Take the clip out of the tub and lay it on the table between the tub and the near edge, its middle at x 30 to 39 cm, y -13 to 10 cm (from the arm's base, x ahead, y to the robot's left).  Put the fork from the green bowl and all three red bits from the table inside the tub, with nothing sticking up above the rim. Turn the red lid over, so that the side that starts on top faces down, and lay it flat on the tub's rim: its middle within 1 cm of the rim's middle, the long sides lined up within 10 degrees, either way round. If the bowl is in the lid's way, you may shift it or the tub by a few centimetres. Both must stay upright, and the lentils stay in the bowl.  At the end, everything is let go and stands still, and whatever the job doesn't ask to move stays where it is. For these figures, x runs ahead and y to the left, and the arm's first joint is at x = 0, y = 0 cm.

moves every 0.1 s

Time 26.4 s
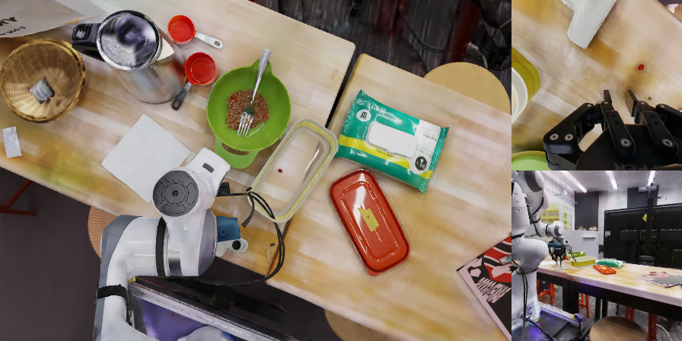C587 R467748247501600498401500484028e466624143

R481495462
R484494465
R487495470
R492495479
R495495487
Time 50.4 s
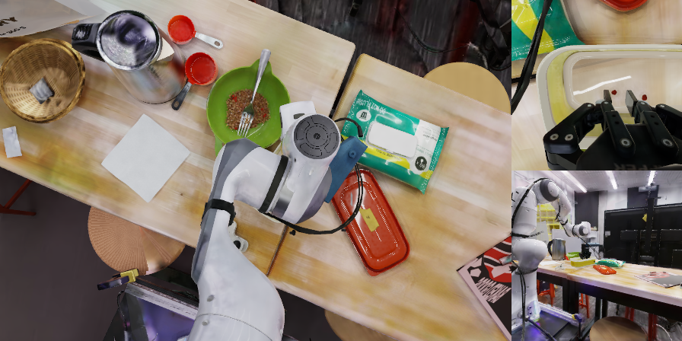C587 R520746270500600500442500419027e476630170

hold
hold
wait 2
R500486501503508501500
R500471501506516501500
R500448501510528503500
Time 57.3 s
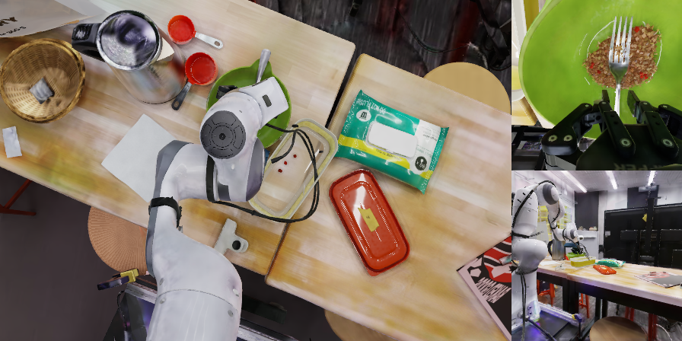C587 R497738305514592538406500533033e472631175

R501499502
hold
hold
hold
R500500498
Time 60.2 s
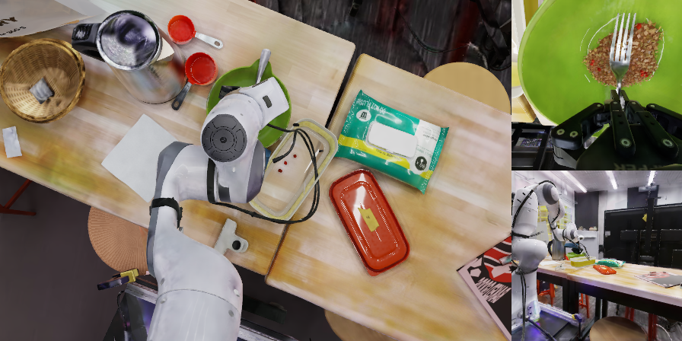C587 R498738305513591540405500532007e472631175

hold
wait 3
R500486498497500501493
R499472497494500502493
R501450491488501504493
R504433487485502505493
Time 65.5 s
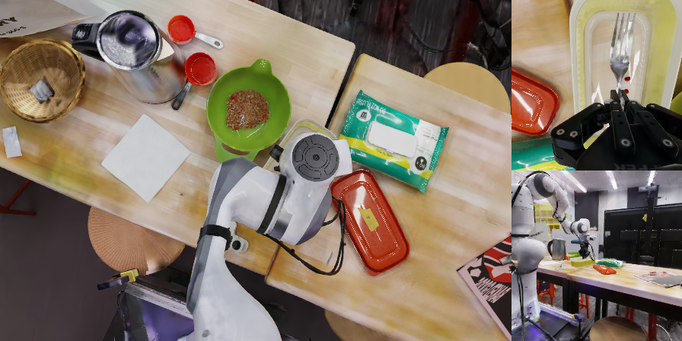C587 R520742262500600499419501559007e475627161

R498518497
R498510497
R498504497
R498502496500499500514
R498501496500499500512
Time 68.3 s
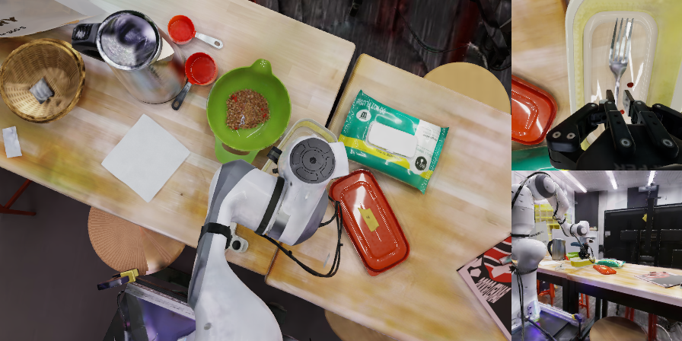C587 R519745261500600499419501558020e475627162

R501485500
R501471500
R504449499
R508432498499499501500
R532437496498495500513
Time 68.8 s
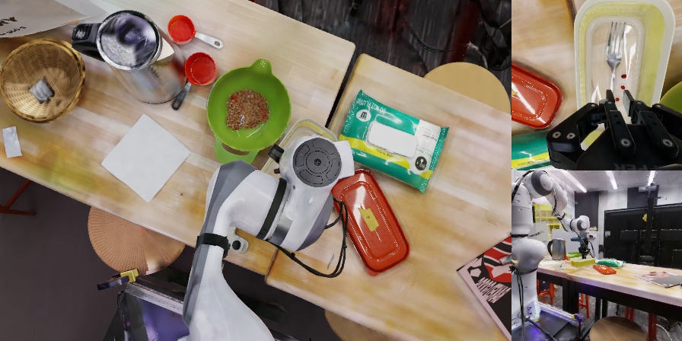C587 R520733262500600502418499557021e475626158

R554449494498492500513
R574474492497490500534
R584494492496489500525
R585511495495488500540
R583521500495488501538
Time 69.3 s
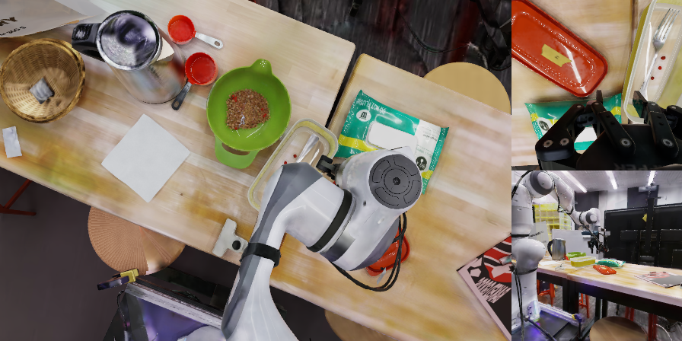C587 R546723256502600503411500546053e478626158

R567535505495490502540
R553544508496492502531
R532547511497495502522
R518546514499497501514
R509538514500499501505
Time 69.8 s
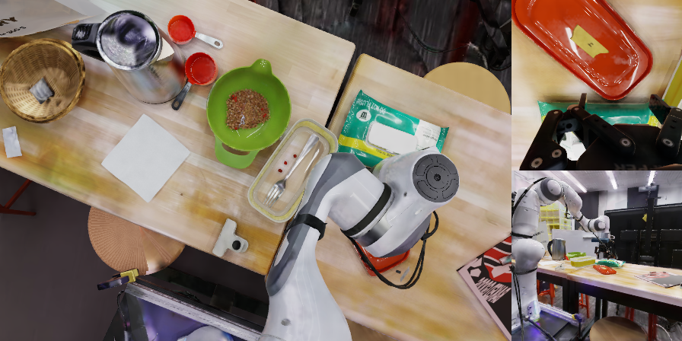C587 R561737255501600499408501539088e486631169

R506532512
R504524509
R503520508
R502514507
R502510506
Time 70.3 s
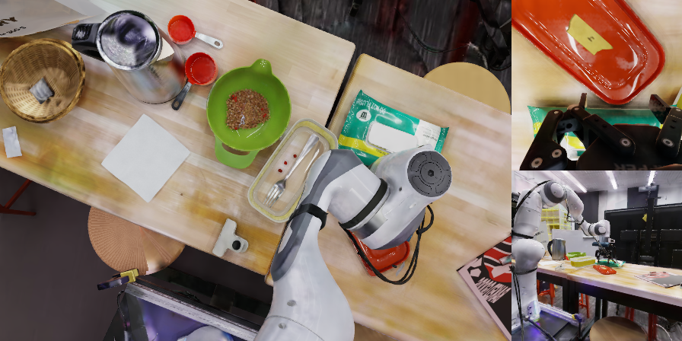C587 R562744256501600499408501538088e487633173

R501508506
R501507506
R501506505
R501505504
R501505504
R501504504
R501504504
R501504504
R501504504
R501504504
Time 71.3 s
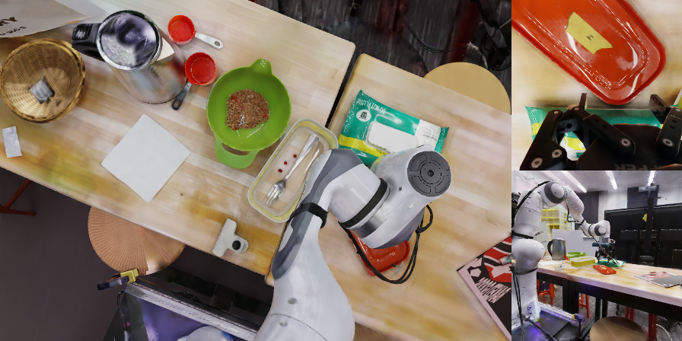C587 R562744257500600500408500539088e488633173

R501504504
R502503504
R502502503
R502500503
R502499502
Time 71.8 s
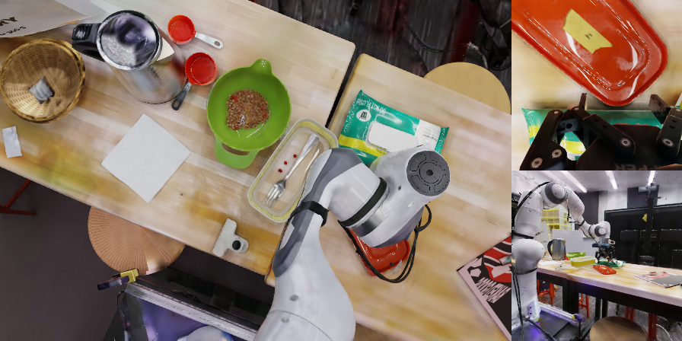C587 R562746257500600500408500539088e488634174

R502498502
R502498502
R502498502
R502498502
R502498502
R501499502
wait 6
R500502500
R500504501
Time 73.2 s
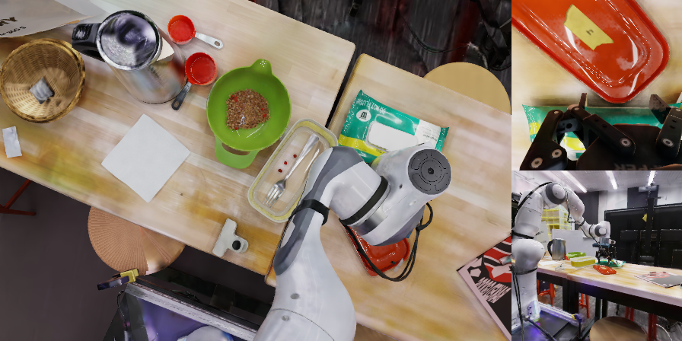C587 R563746258500600500408500539088e488634174

R501507502
R502508503
R502507503
R502507503
R502506503
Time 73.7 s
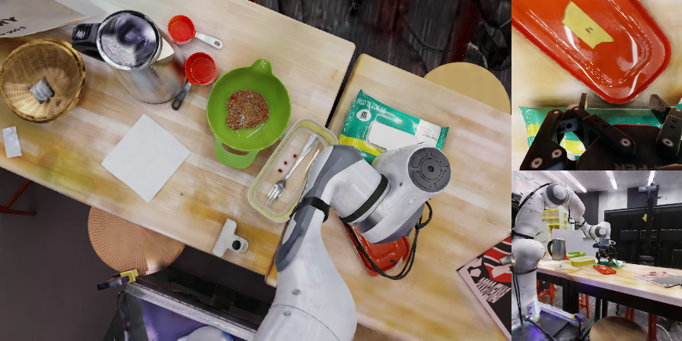C587 R563747258500600500408500539088e489635175

R502506502
R501506502
R501506502
R501506502
R501506502
R501506502
R501506502
R501506502
R501505501
R501505501
R501505501
R501505501
R501505501
R501505501
R501505501
R501505501
R501505501
R500506500
R500507499
R500509499
R500511499
R500513499
R500514499
R500514499
R500514499
R500514499
R500513499
R500513499
R500513499
R500513499
R500513499
R500513499
R500513499
R500513499
R500513499
R500513499
R500513499
R500513499
R500513499
R500513499
R500513499
R500509500
R501505501
R501503503
R502502504
R502502506
R503502507
R502502506
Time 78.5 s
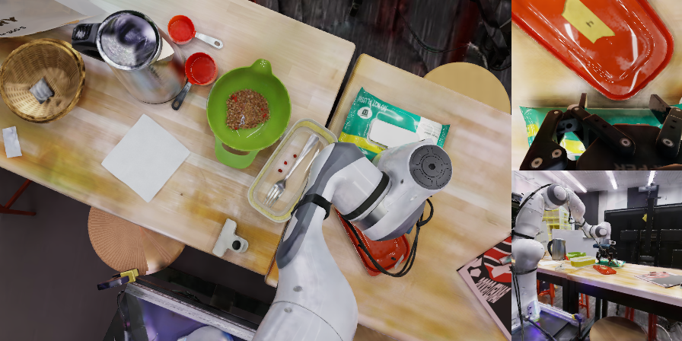C587 R564747260500600500408500539088e489635176

R501503504
R500503502
R500503501
R498502497
R497501493
R496501492
R496501491
R496501491
R496502491
R496504491
R496507492
R496509492
R496512492
R496513493
R496515493
R496514493
R496514493
R496514493
R496514494
R496513494
R496513494
R496512494
R496512495
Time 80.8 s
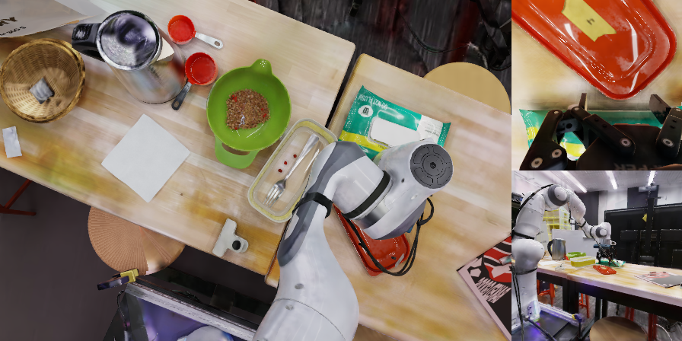C587 R564748260500600500408500539088e490636177

R496512495
R497512495
R497511496
R497510496
R497509496
R497509496
R497509496
R497509496
R497509496
R497509496
R497509496
R497504496
R497499496500499499500
R496497496500498499500
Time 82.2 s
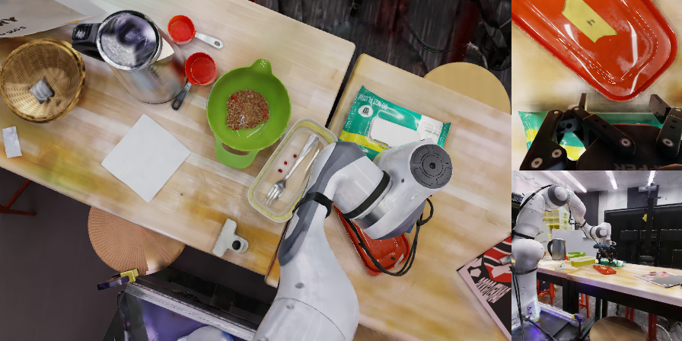C587 R564748260499600500408500538088e490636177

R495495495500497499500
R495495495499497499500
R495495495499497499500
R495495495
R495495495
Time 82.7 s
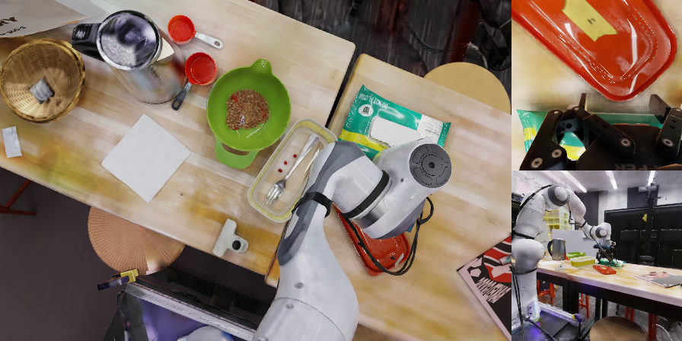C587 R563748260499600500407499536088e490636177

R496495495
R496495495
R496495494
R496495494
R496495494
R497495494
R497495494
R497495494
R497495494
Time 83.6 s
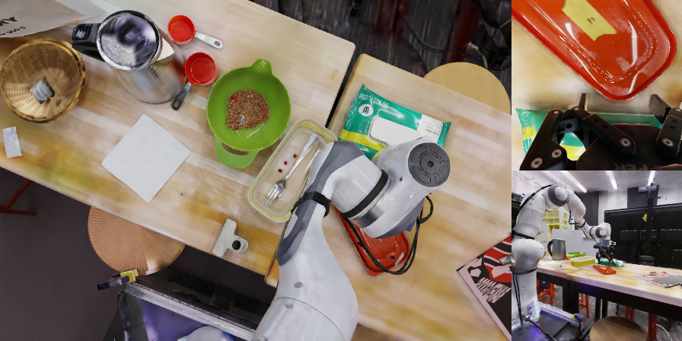C587 R563748260500600500406500535088e490636177

R497495494
R497495494
R497497495
R497499496
R497501497
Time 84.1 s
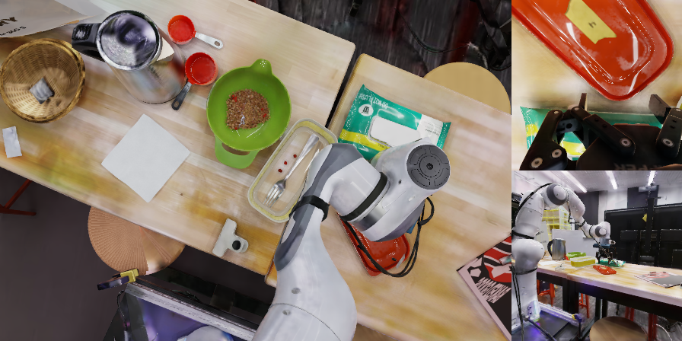C587 R563747259501600500406501535088e489635176

R498502497
R498502498
R498502498
R499501499
hold
R499504499
R499507500
R499509500
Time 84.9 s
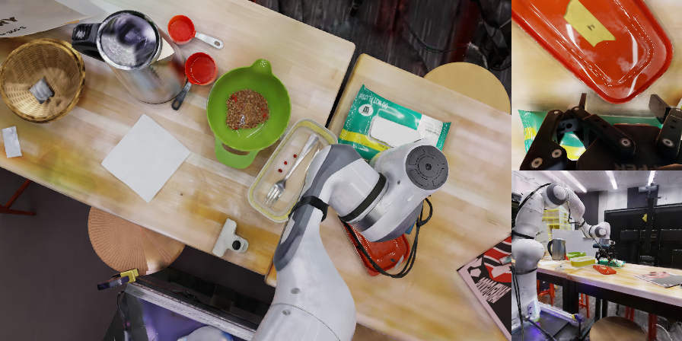C587 R562748258500600499406500535088e489635176

R500510501
R502510502
R503511503
R504510504
R504509504
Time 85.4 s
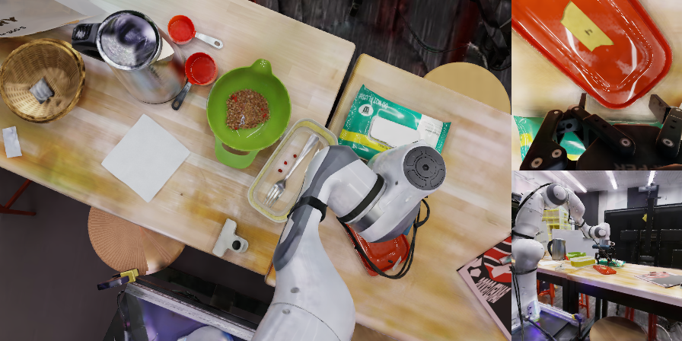C587 R561749257499600498406500534088e489635176

R505508505
R505507505
R505507506
R505507506
R505507506
R505507506
R505507506
R505506505
R504505504
R503503503
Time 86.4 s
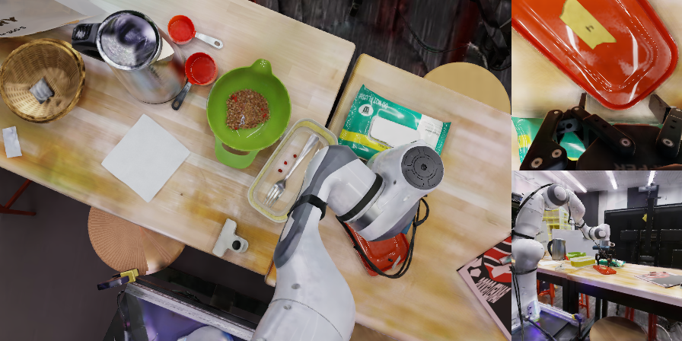C587 R562751258500600499406501534088e489635176

R502501503
R502500503
R501499502
R501499502
R501499502
R501499502
R501499502
R501499502
R501499502
R501499502
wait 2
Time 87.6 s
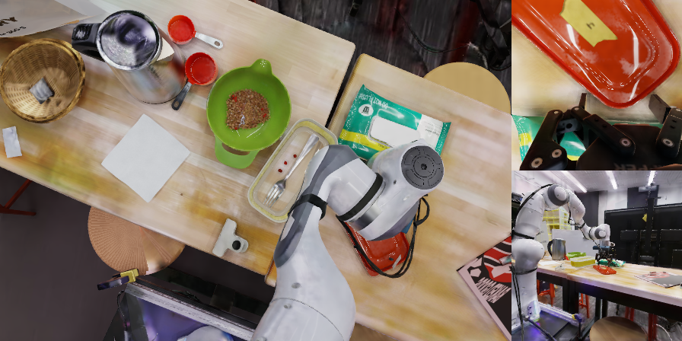C587 R562751259501600499406501535088e490635177

hold
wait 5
R498500495500499501500
R497500492500497501500
R495500485500495501500
R492501479500493501500
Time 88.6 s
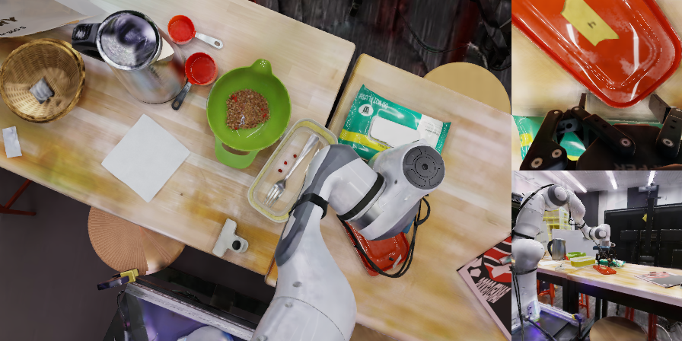C587 R563751259501600499406501535088e490636177

R489501472500490501500
R487499467501489500500
R486497463501487500500
R485496460502486499500
R484496456502485499500
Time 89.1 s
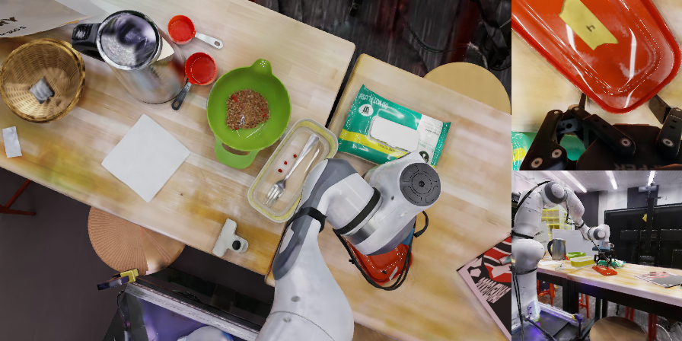C587 R560752250499600498403499525088e488633172

R483497452501484499500
R482497449501484498500
R481498448501483498500
R481498448501483498500
R480499448501483498500
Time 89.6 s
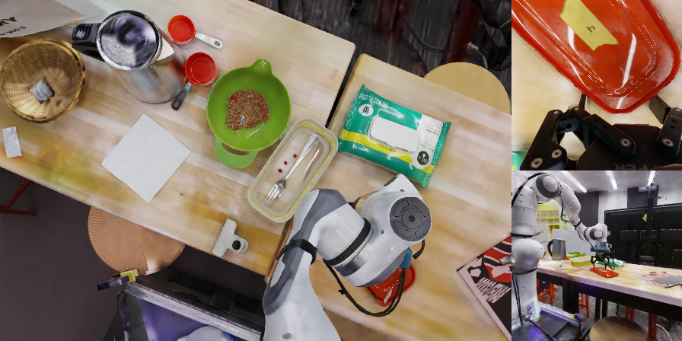C587 R555752237498600498400499509088e484628162

R480499448501483498500
R479499448501483498500
R479499448501482498500
R480499448502482498500
R481499448502482498500
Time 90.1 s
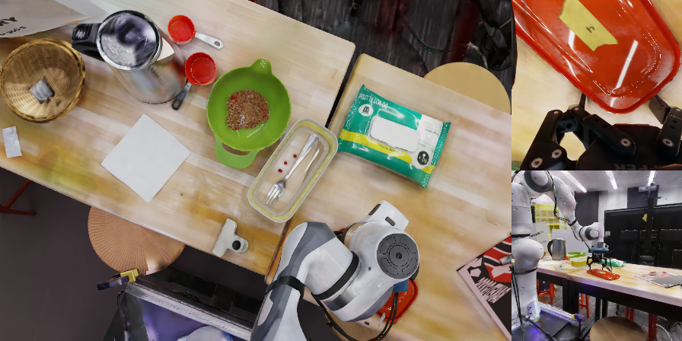C587 R550752222498600498400498492088e479625151

R481499448502482498500
R483499448502481498500
R484499449502481498500
R487499449501480498500
R489499450501480498500
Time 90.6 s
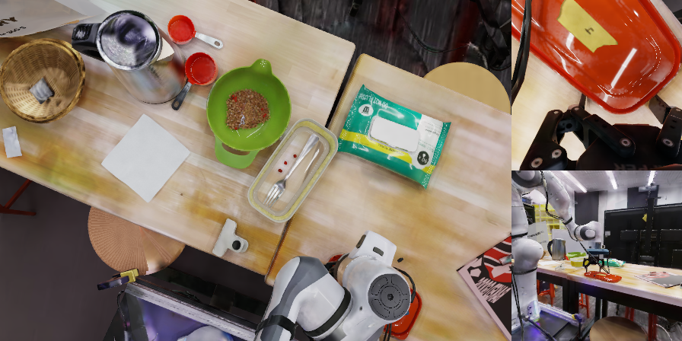C587 R547752207498600499404498473088e473624139

R491499453501480498500
R492499456501481498500
R494499461501483498500
R494499466501485498500
R495498472501487498500
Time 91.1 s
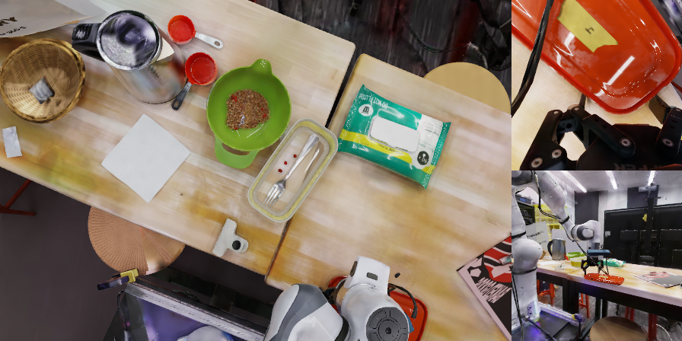C587 R546753195499600499410499457088e469624131

R495498477501489499500
R495498483501492499500
R495498487500494498500
R495498489500495498500
R495498490500495498500
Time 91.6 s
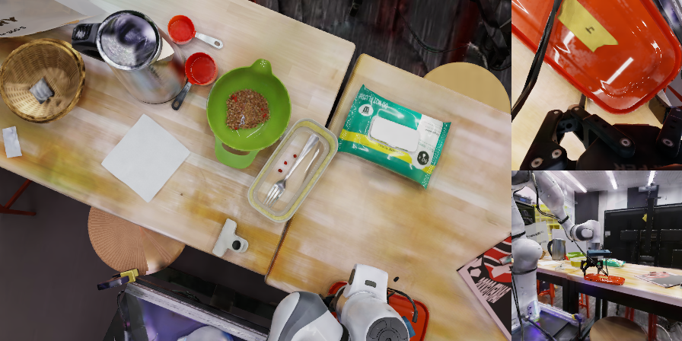C587 R546753192499600500412499453088e468625128

R495498490500496498500
R495498490500496498500
R495498490500496498500
R495498490500496498500
R495498490500496498500
R496498492500497499500
R497498495
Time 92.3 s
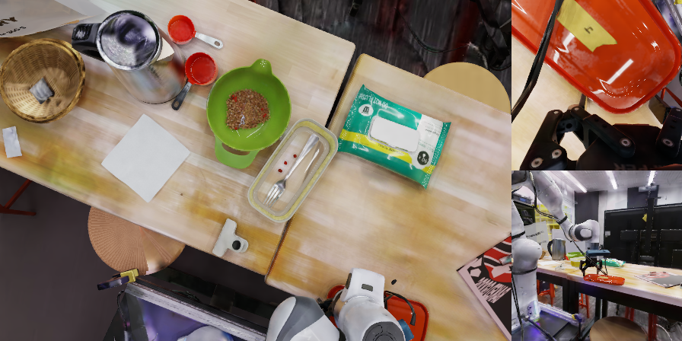C587 R545753190500600499413499451088e467625127

R498498498
hold
hold
hold
hold
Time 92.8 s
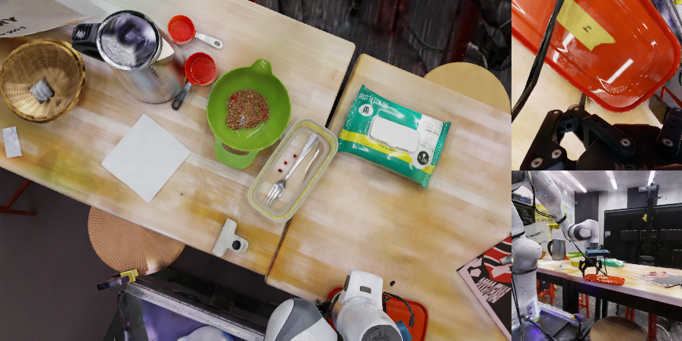C587 R545752190500600500413500450088e466625126

hold
hold
hold
hold
R500485503
R498470505
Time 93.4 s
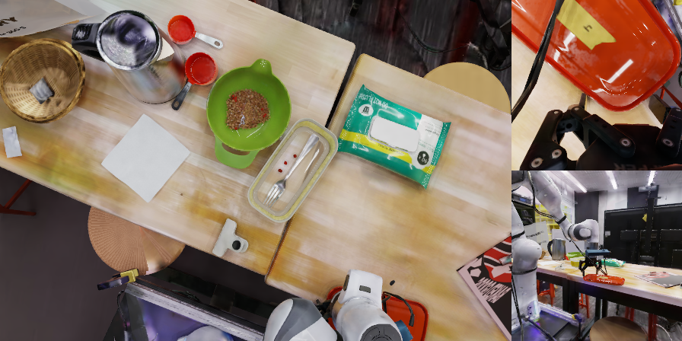C587 R545751190500600499414500449088e465625125

R500460501500514503500
R502457496500528505500
R505465490500542508495
R505475488500550511495
R506483487500554513493
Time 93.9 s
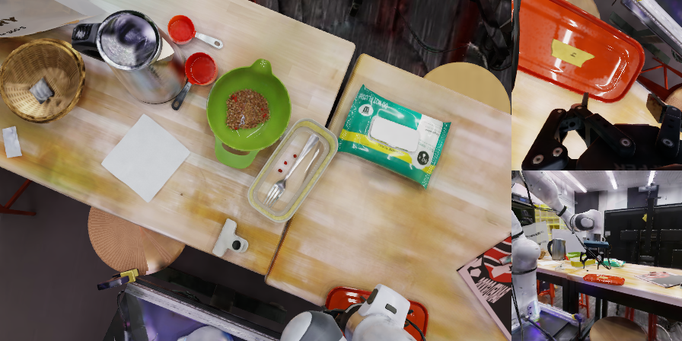C587 R546739186493600500401494485082e460626121

R507487488500556514500
R509490487503556516494
R511493486506556517500
R513495484509555518493
R514496482512555519500
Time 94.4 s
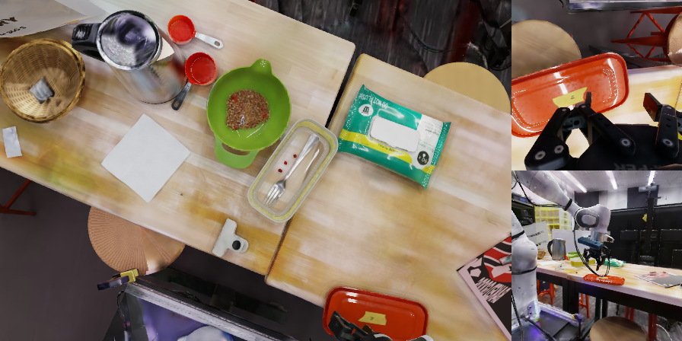C587 R549735178481597517416475548074e458627122

R514496482514554519494
R514496482515553520500
R513498482518549518494
R513500482522545517500
R512503482526538513493
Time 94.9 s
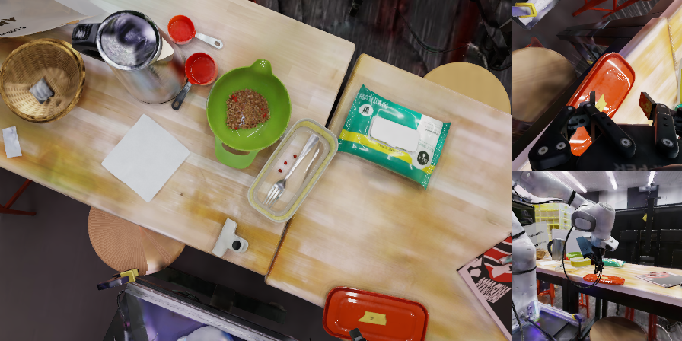C587 R553733169483584551463447576065e456627119

R512505482529534510500
R513506482530531507494
R514507481531530505500
R516508480531529504494
R516510480531528504500
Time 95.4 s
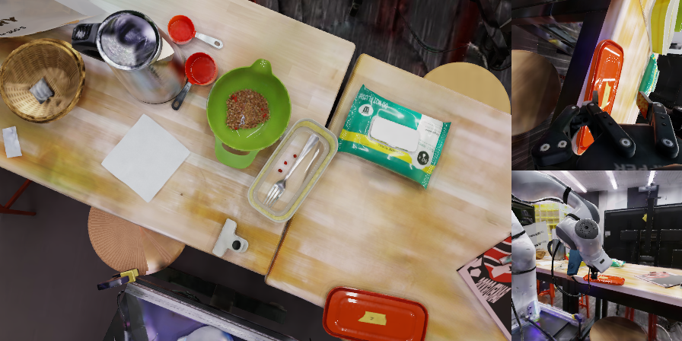C587 R557733160503556583495417556057e456630113

R515517483532523503492
R513523487532518503500
R513527490526512501492
R513528492518507501500e556512475
R515529491517504499500e540534443
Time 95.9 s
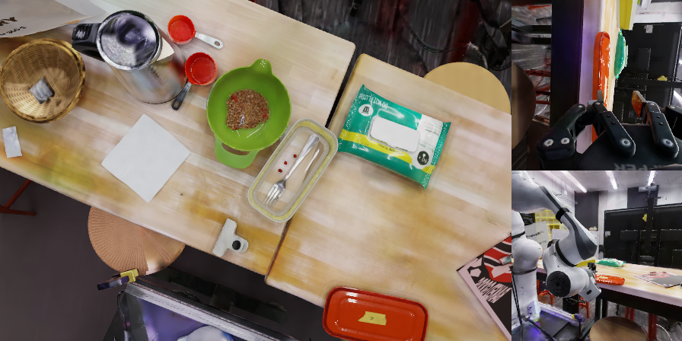C587 R557740158518522596503403522046e469633104

R515525491517503498500
R515522492519503497500
R513518493517503498500
R514516492514503498500
R515513492508502499500
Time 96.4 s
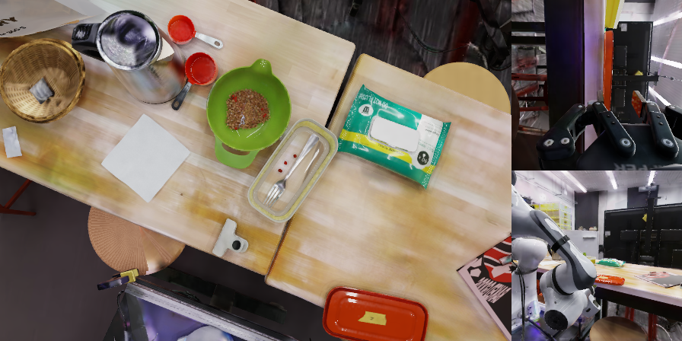C587 R557745158519501598500400500046e474646085

R515512491502502499500
R514511491
R513511491496501500500
R511512491495501501500
R510512491495501501500
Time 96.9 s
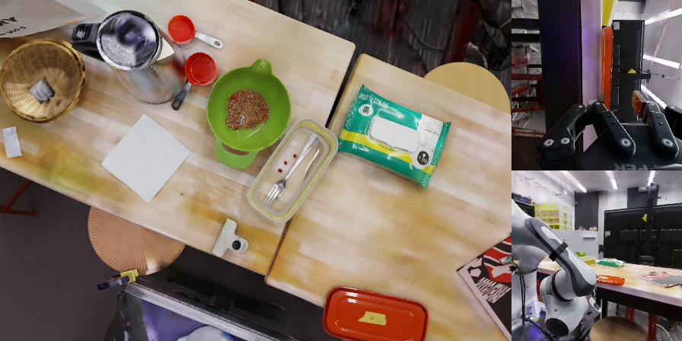C587 R558745158520496598499400496046e474651080

R510512491495501501500
R510512491495501501500
R510512491495501501500
R510512491495501501500
R508510492496500501500
R505507495
R502504497
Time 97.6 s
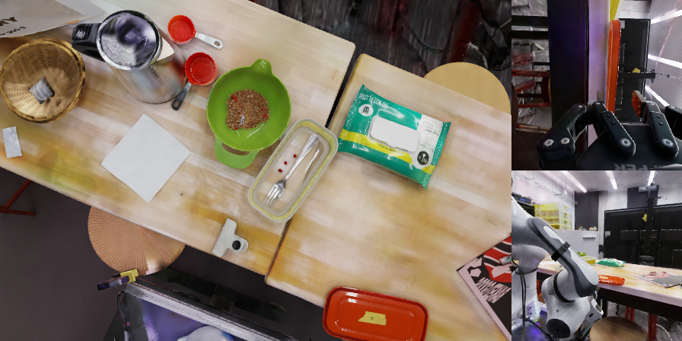C587 R561747156521500598499400500046e475651080

R501503499
R500502499
R500502498
R500501498
R500501498
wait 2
R501501505
R502501512
R503501520500500501495
R504500526500500501495
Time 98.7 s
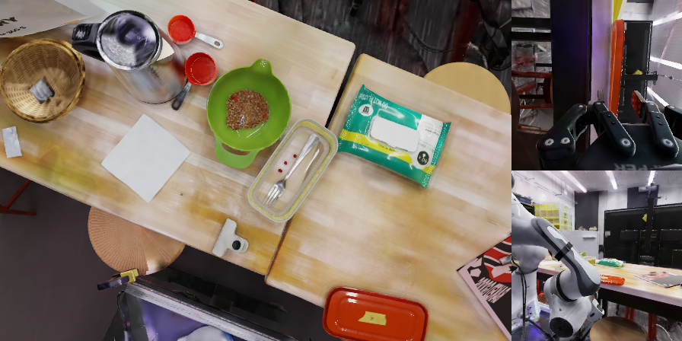C587 R561748158519501598499400501043e477652080

R505498526501501501494
R505497524
R504497518
R504497514
R503497510501503500500
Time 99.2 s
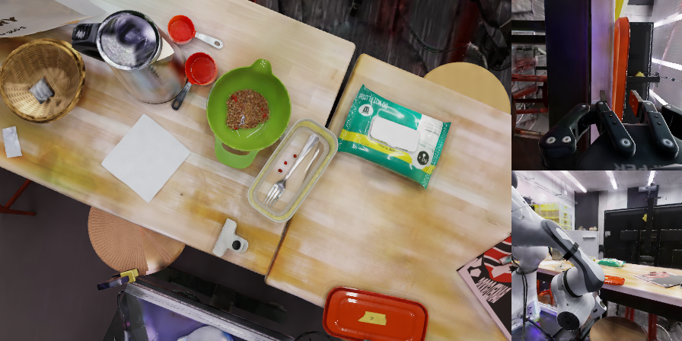C587 R562749165517501598501400501039e480652080

R503497507501503500500
R502497506501503499461
R502497505501503499461
R502497505501503499464
R502497505502503500473
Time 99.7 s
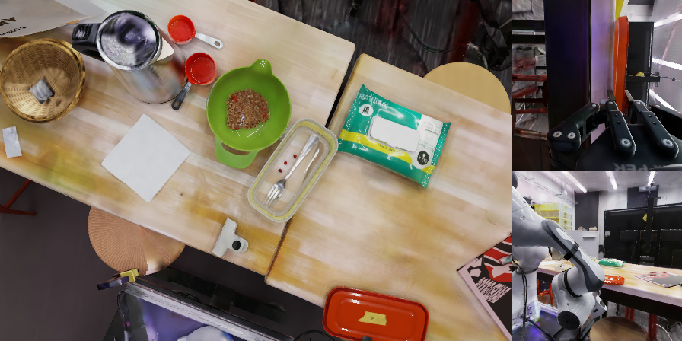C587 R562748165518501598500400501016e480652080

R502497505502503500482
R500499504501502500486
R500500503500502500487
R500500502500502500488
R500500502
R500500502
R500500502
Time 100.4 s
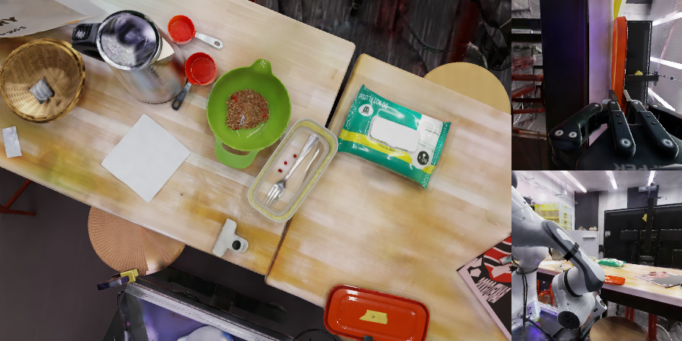C587 R563748166519500598500400500013e480652080

R500500502
R500500502
hold
hold
hold
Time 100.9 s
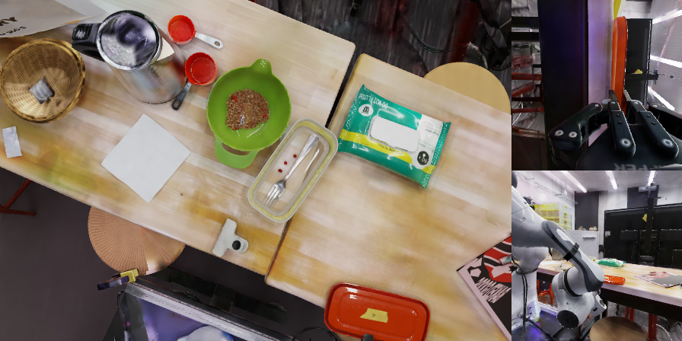C587 R563748167520500598500400500013e480652080

hold
hold
hold
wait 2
R499488500501500503490
R499475501501500507490
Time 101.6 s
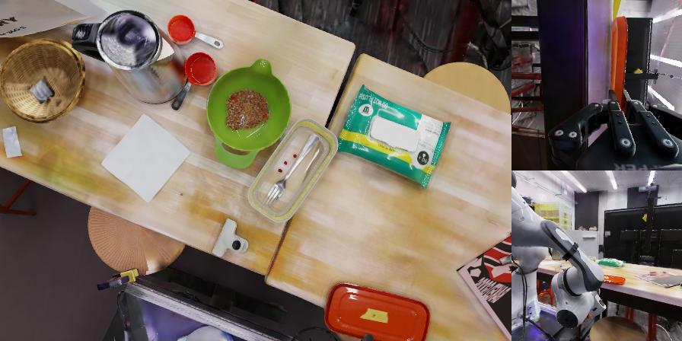C587 R563747166521500598501400500012e478651082

R498454504502499515490
R494439507503498522490
R487436516501493533490e481433585
R481443524498489544490e483435595
R477458533496485552490
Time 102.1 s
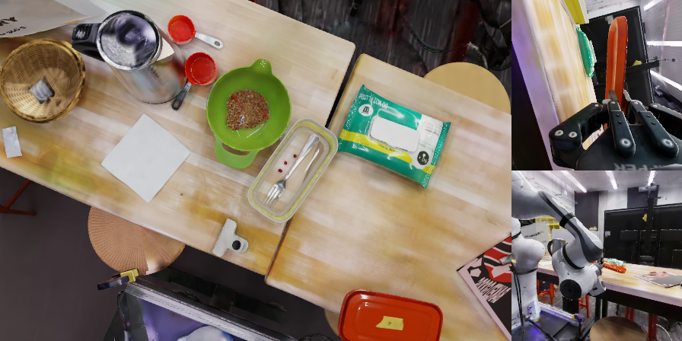C587 R564724170518502598529404497012e469637096

R476468538495483558490
R477471540496483560490
R480467539497484560490
R482461537498484559490
R482458535497484559490
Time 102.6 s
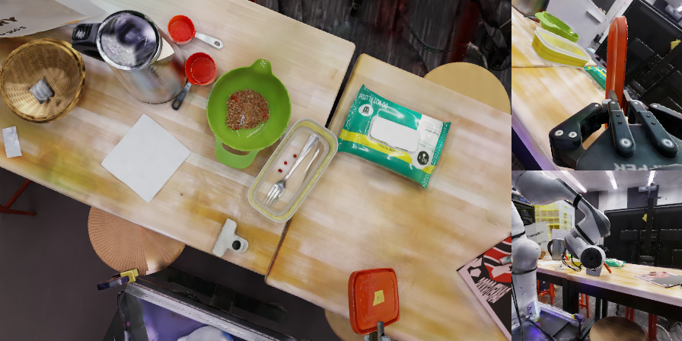C587 R558713185495512599584446510012e468629113

R482460535496483559490
R481463537494482559490
R480474543489481558490
R480483549484481556490
R480495556478480554490
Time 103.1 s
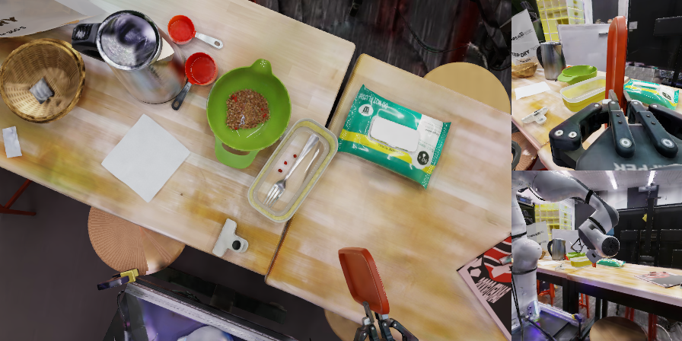C587 R551704199471509595595512528012e475627122

R479503560473480552490
R479509561470479551490
R479512562468478550490
R480514561468478549490
R481516561467478549490
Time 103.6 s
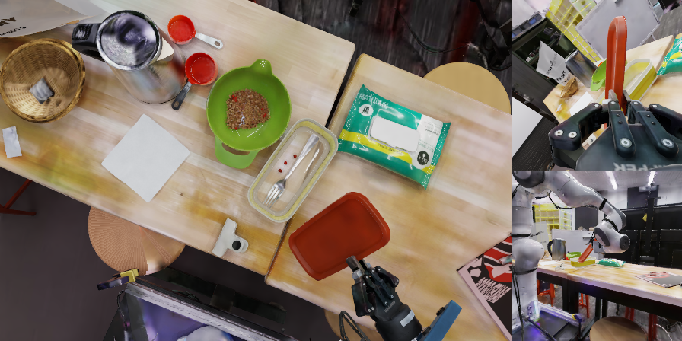C587 R543707220444514582563572530012e487627145

R481517561466477548490
R480518561466477548490
R481521560470481541490
R481524560474484533490
R482525552481489524490
